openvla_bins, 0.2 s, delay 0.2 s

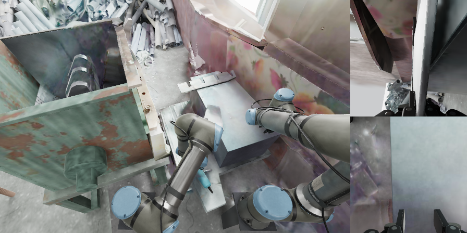R 546 77 1001, 10 58 81, -29 -76 58, 40. L 219 27 1136, 23 -81 54, 13 58 81, 7. Camera 920, -3 -62 -79

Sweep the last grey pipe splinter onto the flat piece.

128 128 128 128 128 128 116 130 128 129 128 128 128 0
